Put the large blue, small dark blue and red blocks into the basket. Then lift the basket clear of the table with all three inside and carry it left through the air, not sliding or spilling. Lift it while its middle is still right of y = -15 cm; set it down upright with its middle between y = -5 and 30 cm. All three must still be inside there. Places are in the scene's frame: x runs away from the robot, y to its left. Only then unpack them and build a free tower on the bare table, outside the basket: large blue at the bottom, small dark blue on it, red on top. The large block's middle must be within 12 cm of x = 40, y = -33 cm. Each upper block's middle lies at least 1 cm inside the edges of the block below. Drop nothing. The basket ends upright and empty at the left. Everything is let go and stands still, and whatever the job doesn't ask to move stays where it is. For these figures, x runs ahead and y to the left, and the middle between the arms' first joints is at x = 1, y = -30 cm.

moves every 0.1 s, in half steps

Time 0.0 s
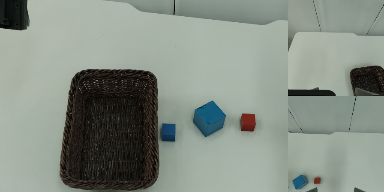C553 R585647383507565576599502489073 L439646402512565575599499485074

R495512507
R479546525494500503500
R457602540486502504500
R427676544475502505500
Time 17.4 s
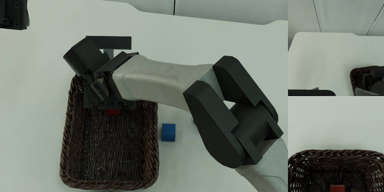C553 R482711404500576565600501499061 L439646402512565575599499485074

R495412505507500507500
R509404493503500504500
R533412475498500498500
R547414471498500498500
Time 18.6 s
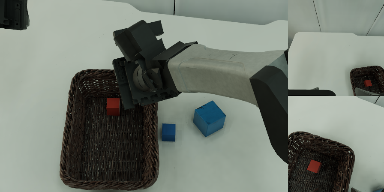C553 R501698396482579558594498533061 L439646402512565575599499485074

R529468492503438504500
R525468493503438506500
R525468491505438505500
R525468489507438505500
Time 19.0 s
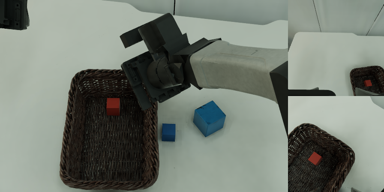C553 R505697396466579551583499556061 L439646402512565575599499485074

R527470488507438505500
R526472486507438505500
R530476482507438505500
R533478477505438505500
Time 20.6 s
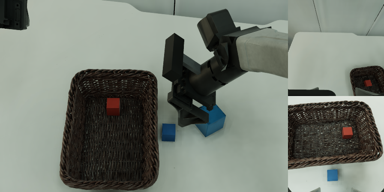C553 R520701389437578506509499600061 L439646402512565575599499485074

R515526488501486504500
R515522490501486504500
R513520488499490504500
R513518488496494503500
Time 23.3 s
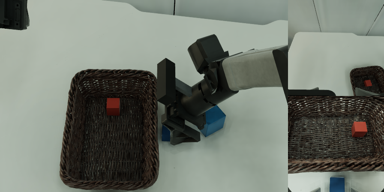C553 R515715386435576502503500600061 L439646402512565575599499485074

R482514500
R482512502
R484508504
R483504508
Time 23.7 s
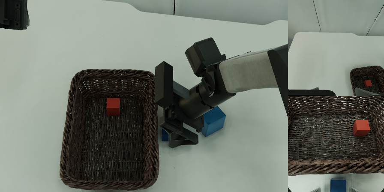C553 R515718386435576501503501600061 L439646402512565575599499485074

R482502513
R482498513
R480494515
R480490517506502499500
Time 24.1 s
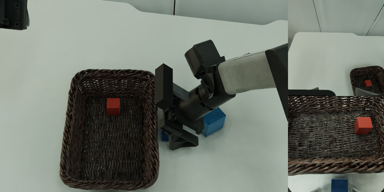C553 R515719385436577500504502600061 L439646402512565575599499485074

R480490517506502499500
R480490517506502501500
R480490517506502501500
R484490514
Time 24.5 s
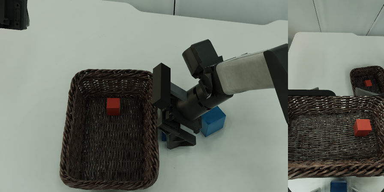C553 R513719386436577502504501600061 L439646402512565575599499485074

R489492512
R495496509
R499498504
hold
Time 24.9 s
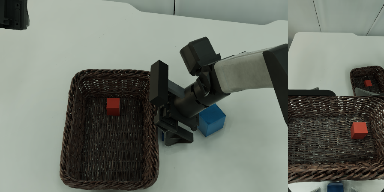C553 R513718387436576503505500600061 L439646402512565575599499485074

hold
hold
R500500500500498500460
R500500500500498500460
R500500500500498500460
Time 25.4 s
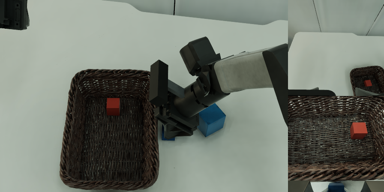C553 R512718388436576503505500600026 L439646402512565575599499485074

R500500500500498500474
R500500498500500500475
R500498498500500500475
hold
R501486504504500501490
R502474512506500503490
R511448509506500503490
R521424507506500503490
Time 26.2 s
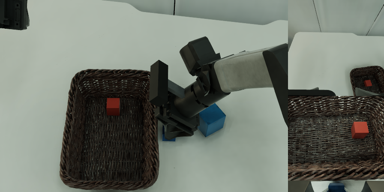C553 R513717386437577501504502600026 L439646402512565575599499485074

R519398504508510503490
R510380511515518506490
R499378506513532506490
R495392491505544505490
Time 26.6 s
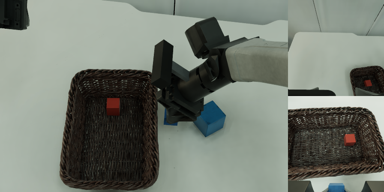C553 R513701388435575511512496599026 L439646402512565575599499485074

R482420470496548503490
R466436456492548501490
R457450449490548501490
R455458448490550501490
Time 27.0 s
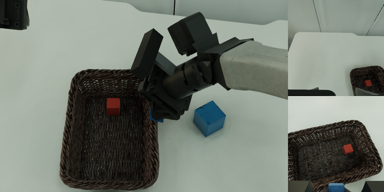C553 R504691382438575522530497595026 L439646402512565575599499485074

R459470451492556499490
R460478455492560499490
R465486464494564501490
R470488472496566503490
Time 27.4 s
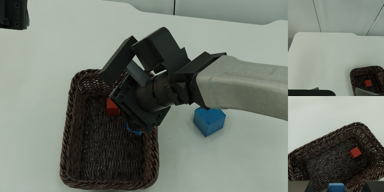C553 R494690374445577532551500586026 L439646402512565575599499485074

R475490479498566502490
R476494483501566504490
R474496489503566504490
R475500495503566506490
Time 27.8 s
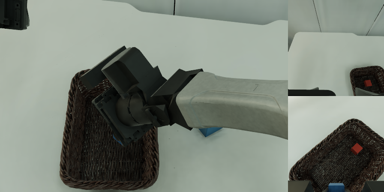C553 R488690369456578546572499569026 L439646402512565575599499485074

R478504501503564506490
R484508502501564504490
R486510504501564504490
R485510506503562506490
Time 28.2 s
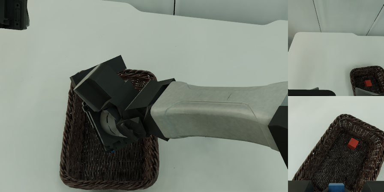C553 R484693367472579555588498547026 L439646402512565575599499485074

R487514508503562508490
R491518509505562507490
R498526516505560507490
R501532522505560507490
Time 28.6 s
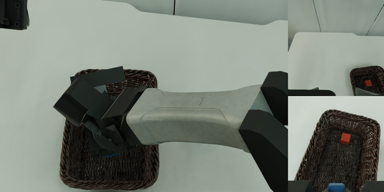C553 R483697367489579561598497522026 L439646402512565575599499485074

R503544524505550507490
R501550520505540507490
R502542514505528507490
R498534512505518507490
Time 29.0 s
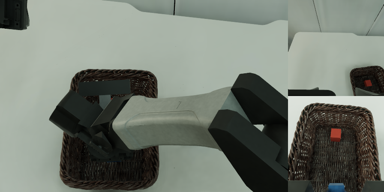C553 R484706369499578563600498504026 L439646402512565575599499485074

R495526509505512507490
R501530504503508504490
R508534499
R512534496
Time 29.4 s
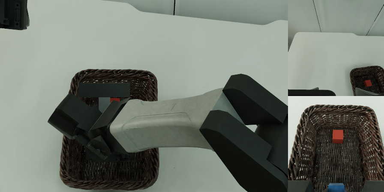C553 R482708370498577564600502501026 L439646402512565575599499485074

R514534496
R517536494
R517534494499504494490
R516530496497504494490
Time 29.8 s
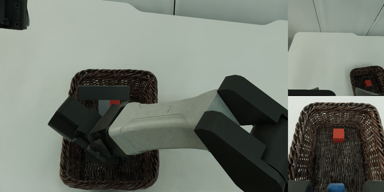C553 R481711371498576564600501501026 L439646402512565575599499485074

R512524498
R506518501
R504512501
R502506502
